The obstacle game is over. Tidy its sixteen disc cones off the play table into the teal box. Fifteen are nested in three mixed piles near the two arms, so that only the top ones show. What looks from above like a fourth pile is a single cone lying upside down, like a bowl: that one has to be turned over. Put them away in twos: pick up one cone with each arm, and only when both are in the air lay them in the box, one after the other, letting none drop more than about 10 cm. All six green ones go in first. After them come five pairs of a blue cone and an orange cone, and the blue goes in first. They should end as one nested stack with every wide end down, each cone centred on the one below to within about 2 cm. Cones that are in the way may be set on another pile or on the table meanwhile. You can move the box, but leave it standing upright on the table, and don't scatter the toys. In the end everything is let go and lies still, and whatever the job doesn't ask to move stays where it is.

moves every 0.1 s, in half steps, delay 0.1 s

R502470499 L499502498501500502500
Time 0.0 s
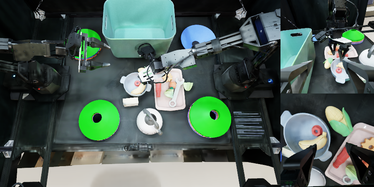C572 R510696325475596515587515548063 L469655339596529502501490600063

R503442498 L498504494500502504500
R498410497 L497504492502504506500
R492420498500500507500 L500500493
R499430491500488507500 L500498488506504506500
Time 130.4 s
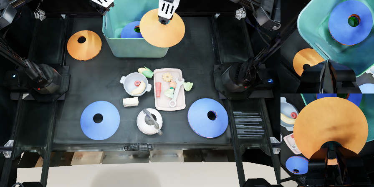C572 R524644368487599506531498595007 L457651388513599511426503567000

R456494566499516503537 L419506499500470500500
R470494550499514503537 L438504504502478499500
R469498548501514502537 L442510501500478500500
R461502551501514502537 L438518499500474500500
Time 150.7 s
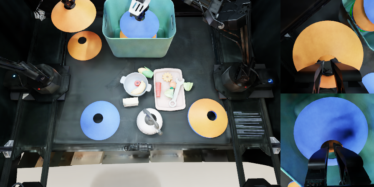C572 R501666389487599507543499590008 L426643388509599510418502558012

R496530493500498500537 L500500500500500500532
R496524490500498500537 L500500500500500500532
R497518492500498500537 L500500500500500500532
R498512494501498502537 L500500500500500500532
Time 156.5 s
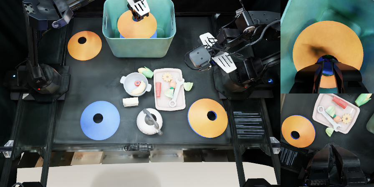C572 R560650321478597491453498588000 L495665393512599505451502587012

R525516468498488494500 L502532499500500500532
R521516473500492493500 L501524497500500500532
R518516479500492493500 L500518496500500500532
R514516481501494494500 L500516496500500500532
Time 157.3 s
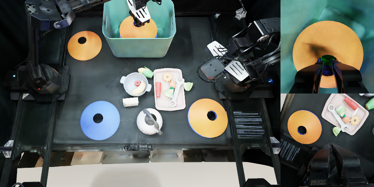C572 R566650314479597488443498582000 L497674394512599505451502587012

R504518495500500493500 L498504497500500500487
R501516494500500493500 L496500498500500500492
R501516494500500493500 L497500495
R501516494500500493500 L496498498
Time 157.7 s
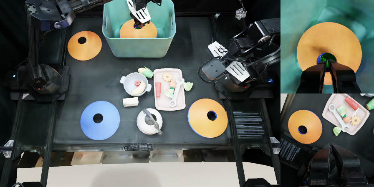C572 R566650314479597488443498582000 L497675394512599505451502587000

R500500500500500500500 L500500500
R500500500 L500500500
hold
hold
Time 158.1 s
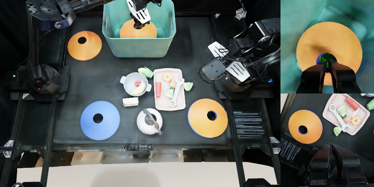C572 R567650314479597487442498582000 L497676394512599504451502587000

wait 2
R505508492501496497500 L495470489
R514512484501492497500 L492440479500502500500
R518514477501490497500 L488416474501504497500
R520512475501490497500 L487404461503506493500
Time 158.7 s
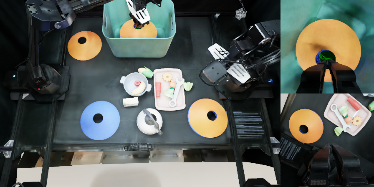C572 R568651312480597487440498580000 L496673392509599503452502588000

R519512478502490496500 L481408451503506493500
R519512478502490499500 L478416443501508494500
R515510486502494499500 L482442457501506497500
R515508486502492499500 L477454453501510497500
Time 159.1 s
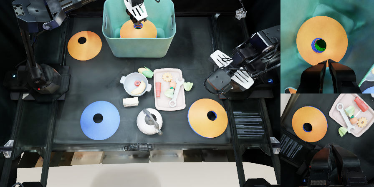C572 R571653308482597486436499576000 L493660384512599504456502590000

R514510484502492499500 L471460440501514497500
R518512479501490497500 L465456430501518497500
R512508485499492498500 L477464446501514497500
R511508488500492500500 L476474444501516497500
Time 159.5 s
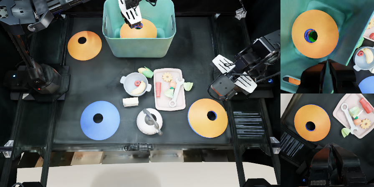C572 R573654305483598486432499573000 L489655374513599503463502593000

R512510485500492500500 L469484437499520498500
R515512483500490500500 L465484425501524497500
R511508488500492500500 L475488442501518497500
R511510488500492500500 L475490442499518498500
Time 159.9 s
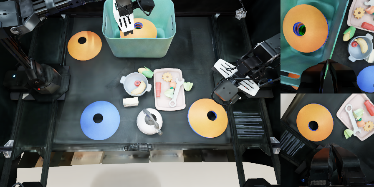C572 R575656303484598485428499569000 L485652363513599502474502597000

R513510487500492500500 L469496437499520498500
R514512484500490500500 L465496425499524498500
R510510489500494500500 L477496441499518498500
R510510489501494502500 L475496442499518498500
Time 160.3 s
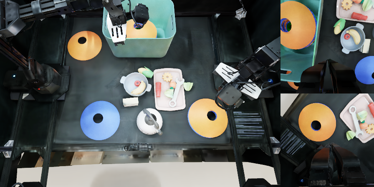C572 R577657301485598484425499566000 L480652352514599500486502599000

R511514488500494500500 L470498438499520498500
R514516484500492500500 L466498427499522498500
R510512489 L475500442500518500500
R510516489 L474500443500518500500
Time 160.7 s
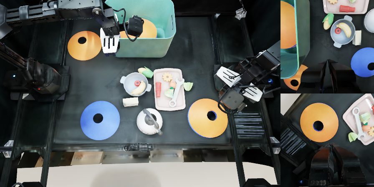C572 R578659299485597483422498563000 L476651341514599498497502600000

R510520489 L470502438500520500500
R510522486 L466502427500524500500
R508516490 L475502442500518500500
R508520490 L475502445500518500500
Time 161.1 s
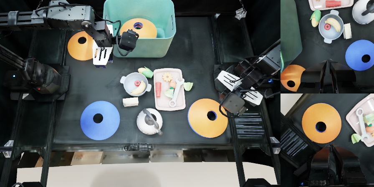C572 R580662296485597483422499563000 L471651330515599496509502600000

R508522490 L471502440500518500500
R510526489 L467504429500522500500
R506518491500498500500 L475504445500518500500
R507522493 L476504447498516501500
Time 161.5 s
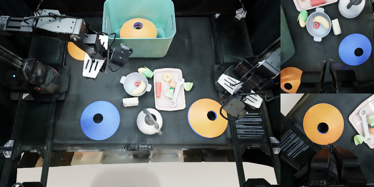C572 R582665295485597483422499562000 L467651319515599494522502598000

R506524491 L471504440498518501500
R506528491 L466504424500522500500
R504522495 L474506443501516502500
R504524495 L475506445501516502500
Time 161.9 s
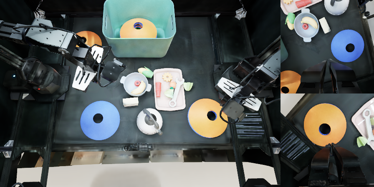C572 R583669293485597482422499562000 L462651308515599492533502594000

R504528495 L472506442501518502500
R503530493 L466508427501524502500
R503522498 L475508445499518503500
R503524498 L478522450501516502500
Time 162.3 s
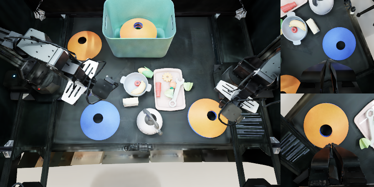C572 R583673292485597482422499562000 L458651296513599491545502589000

R504530495 L478534450500518500500
R506532494 L473544439501524502500
R504532495 L479558452501516502500
R502534496 L486576466501506502500
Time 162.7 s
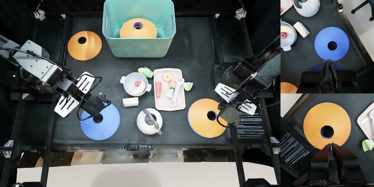C572 R584678291485597482422499562000 L454656287513599489555502583000

R502534499 L493588478
R503524498 L496566486
R502522499 L498568494
R503528498 L499580498
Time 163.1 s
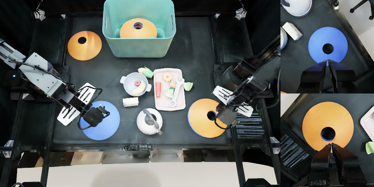C572 R584682290485597482422499562000 L452667283513598488557502582000

R502530499 L500588500
R502524499 L500570500
R502520499 L498560501
R502518499 L498556501
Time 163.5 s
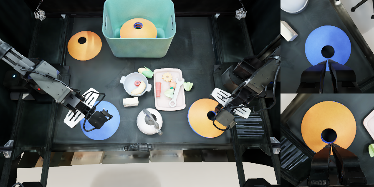C572 R584687290485597482422499562000 L453678283513598488557502582000

R502518499 L498554501
R502516499 L496546500
R503514501 L496540500
R503512501 L497534502
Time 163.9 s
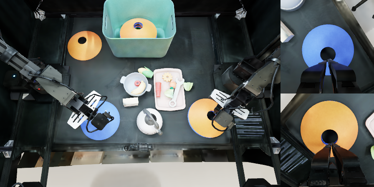C572 R584689289485597482422499562000 L453685282514598488557502582000

R501510502 L497532502
R501508502 L497530502
R501510502 L498528504
R501508502 L497528502
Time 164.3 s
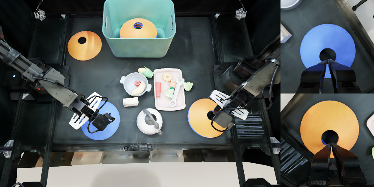C572 R584690289485597482422499562000 L453689282514598488557502582000

R501506502 L495524503
R501506502 L495518503
R501504502 L495514503
R502504503 L495512503
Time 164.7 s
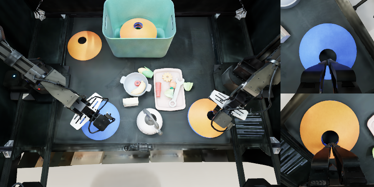C572 R584691289485597482422499562000 L453691282514598488557502582000

L497510502
L497508502
L497506502
hold
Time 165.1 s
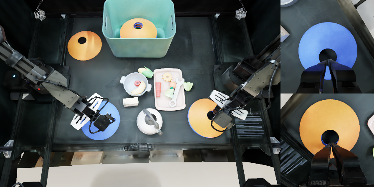C572 R585691289485597483422499562000 L453692282512599489556502583000

hold
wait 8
R500512496503498498500 L502514499501500502500
R501528494508496495500 L503530498503500505500
R500540496510498494500 L503536498
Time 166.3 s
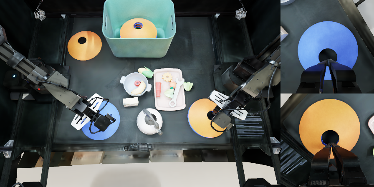C572 R585693289486598484421499561000 L453694282511599490556502583000

R497542492508498495500 L505534497
R495536492507500496500 L507524496
R496528493 L507518496
R494516494 L504512495
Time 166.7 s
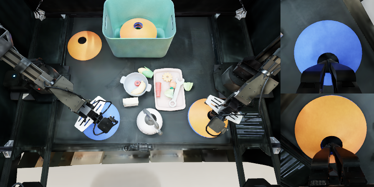C572 R585700288490599490421498561000 L454699282510599491556502583000

R494508494 L504508495
R495502496500500500540 L503502498500500500540
R496500498500500500540 L503498498500500500540
R499500498500500500540 L502498499500500500536
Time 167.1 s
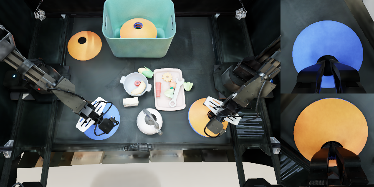C572 R584701288490599490420498560003 L454701282509599491556502583008

R499498498499500498540 L502498499500500500534
R500500500499500498540 L502498499500500500534
R499498498500502500540 L502498499500500500534
R499496498498502501540 L503496498499500498534
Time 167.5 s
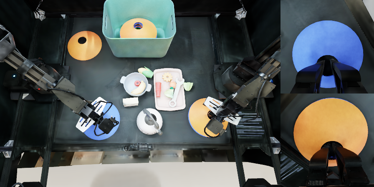C572 R584701288490599490420498560005 L454701282509599491556502583010

R499494498498500501540 L503492498496500498534
R496492498497500502540 L503490498498500497534
R496488498495500503539 L502488499498500497534
R495486496495500503539 L502486499498500497534
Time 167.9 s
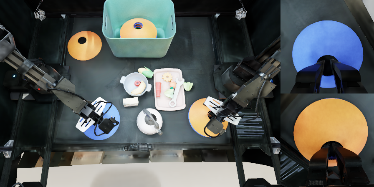C572 R584701288490599489421498561005 L454701282509599491556502583010

R496488498498500504539 L502484499498500497534
R497490499498500504539 L502486499498500497534
R496488498497498502539 L503484498498500497534
R497488499497498502539 L502486499498500497534
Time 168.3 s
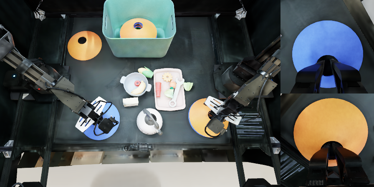C572 R584700287489599488421498561005 L454700282510599491556502583010

R497490499497500502539 L503484498498500497534
R496488498498500504539 L503484498497500495534
R497488499498500504539 L503484498497500495534
R497488499497500502539 L503484498498500497534
